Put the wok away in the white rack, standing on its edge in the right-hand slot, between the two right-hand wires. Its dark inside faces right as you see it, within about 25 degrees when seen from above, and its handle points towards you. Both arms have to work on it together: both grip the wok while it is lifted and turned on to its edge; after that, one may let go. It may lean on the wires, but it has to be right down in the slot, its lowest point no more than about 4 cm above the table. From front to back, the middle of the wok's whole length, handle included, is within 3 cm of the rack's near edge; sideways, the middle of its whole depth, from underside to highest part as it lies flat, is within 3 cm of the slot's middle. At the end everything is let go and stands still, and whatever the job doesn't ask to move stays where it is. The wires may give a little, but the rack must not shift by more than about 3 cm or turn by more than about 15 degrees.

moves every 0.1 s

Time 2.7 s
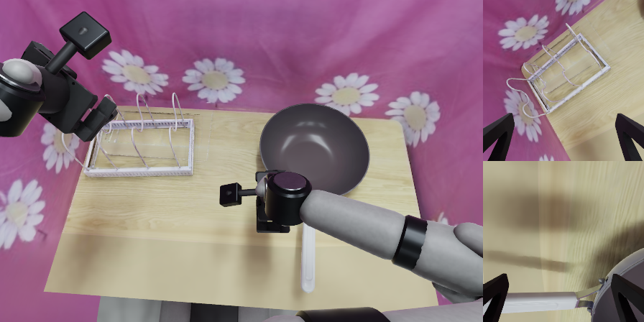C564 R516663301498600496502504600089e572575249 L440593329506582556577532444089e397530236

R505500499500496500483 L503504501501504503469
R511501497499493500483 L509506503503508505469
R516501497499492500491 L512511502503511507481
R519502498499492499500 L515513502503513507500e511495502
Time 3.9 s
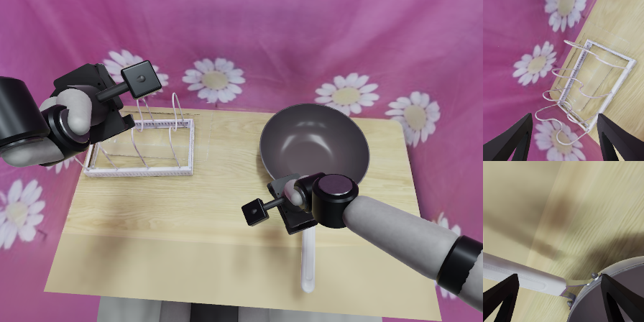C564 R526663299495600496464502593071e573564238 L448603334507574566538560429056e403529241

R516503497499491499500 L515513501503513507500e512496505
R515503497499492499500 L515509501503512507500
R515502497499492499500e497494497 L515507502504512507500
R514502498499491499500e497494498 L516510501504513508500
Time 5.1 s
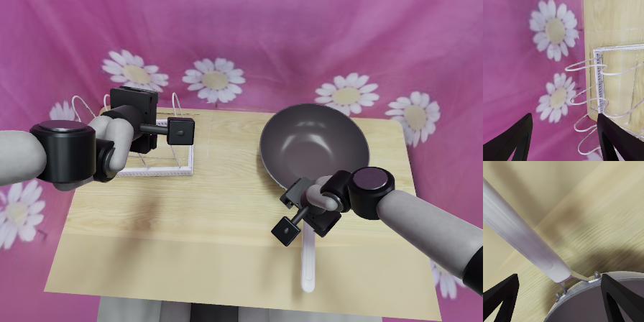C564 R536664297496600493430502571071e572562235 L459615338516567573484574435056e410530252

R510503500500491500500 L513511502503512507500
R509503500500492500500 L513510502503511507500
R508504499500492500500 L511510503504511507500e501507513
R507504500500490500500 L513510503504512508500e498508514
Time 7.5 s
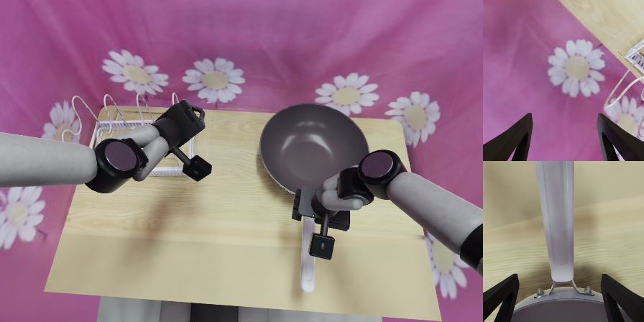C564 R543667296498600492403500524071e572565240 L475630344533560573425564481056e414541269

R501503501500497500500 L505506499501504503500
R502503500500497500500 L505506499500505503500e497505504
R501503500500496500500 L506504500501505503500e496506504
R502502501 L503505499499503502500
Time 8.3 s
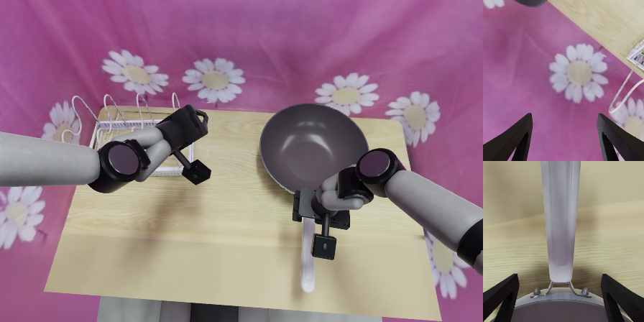C564 R543668296498600492402500519071e572565241 L476633344535561571421560486056e414542270

hold
hold
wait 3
L502501500e500501501
L508503501500503501500e501505505
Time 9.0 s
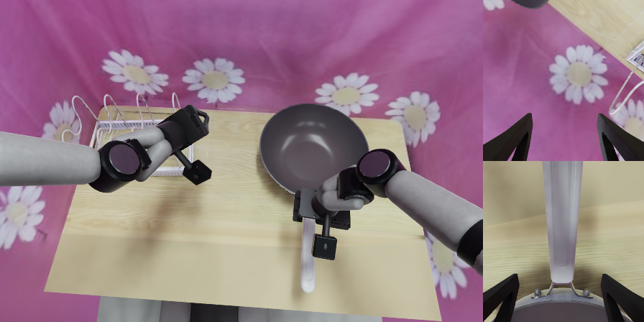C564 R543668296498600492402500519071e572565241 L477633344535562570421560487056e414543271

L516507502500506501500e501510510
L524511503500509501500e501516514
L530517502500511501500e502521519
L534520503500512502500e502526521
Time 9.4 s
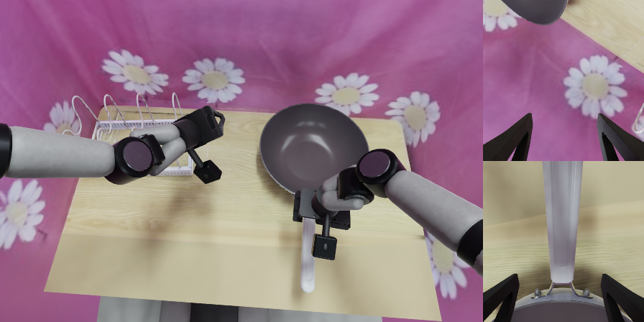C564 R543668296498600492402500519071e572565241 L486637346543561566419558498056e414550276

L536523503500513502500e502531522
L537524503501513502500e503535522
L535526503501512503500e503539521
L534528504502511504500e504542519
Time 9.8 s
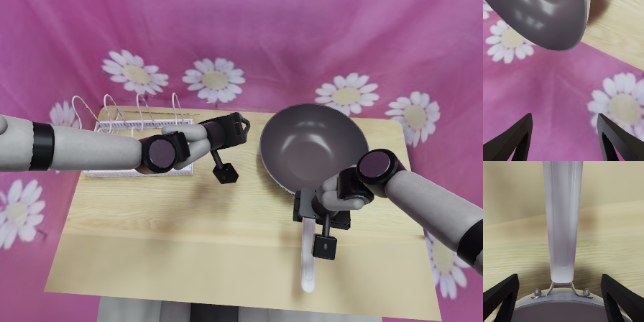C564 R543668296499600492402500519071e572565241 L501645349552561560418554515056e415563285

L531529507503510504500e505544517
L525532507504508505500e506545514
L521532508504506505500e506545511
L517533508504504505500e507544508
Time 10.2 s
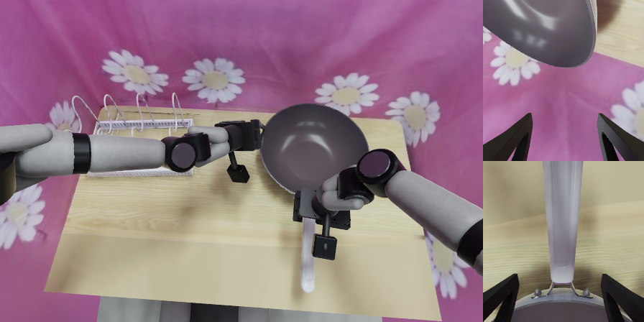C564 R543668296499600492402500519071e572565241 L511656353553561559416546528056e417580290

L512533508503502506500e507542505
L508533507503501506500e507539502
L505531507503500506500e507535500
L502529505502499506500e506530499
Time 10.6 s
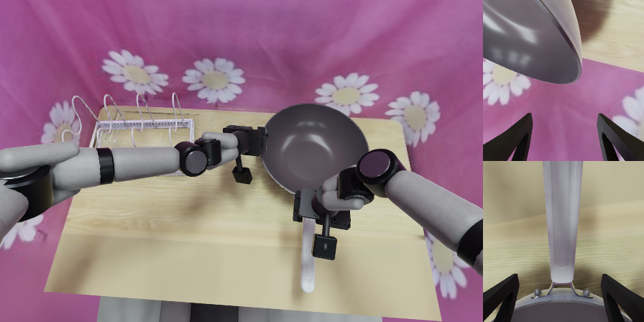C564 R543668296499600492402500519071e572565241 L513668357548562562412536531056e420595291

L501524504501499505500e505524498
L501517502501499503500e504517498
L501510501e503510499
L501504499e501504499
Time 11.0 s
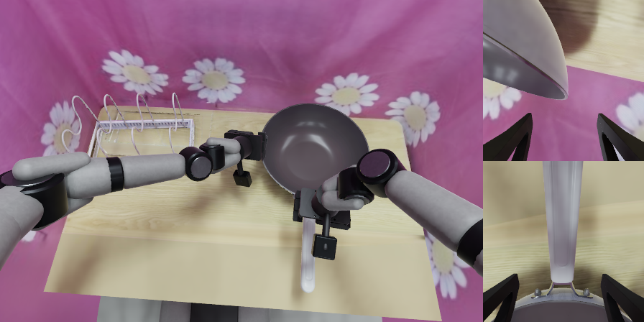C564 R543668296499600492402500519071e572565241 L512674358545563563410532531056e422601290

hold
L502498500
L502498500
L502499500
L502499499
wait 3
R499504500 L503504503
R499508500 L505509506
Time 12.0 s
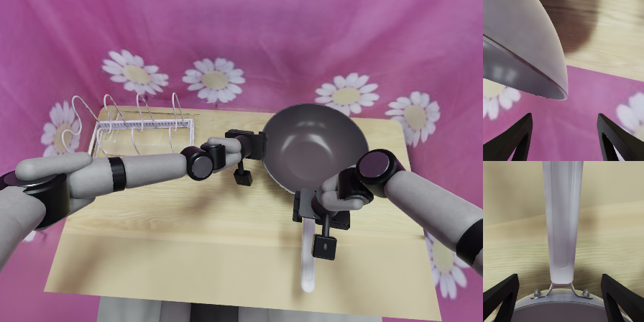C564 R543669296499600492402500518071e572566242 L513675360544563564410532530056e423602290

R500511499 L506511506
R500510499 L507511504
R500509499 L507509504500502500500
R500507499 L506507504
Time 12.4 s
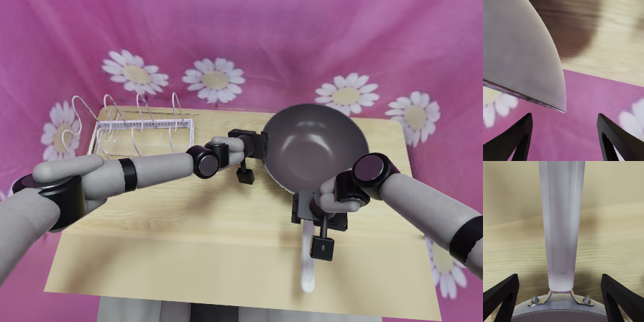C564 R543672296498600492402500518071e572568243 L515679362544563564410531531056e427605290

R500508499500501500491 L505506503499501499492
R500508499500501500491 L505506503499500499492
R500508498499501500495 L504506503500500500495
R500507498 L505505502
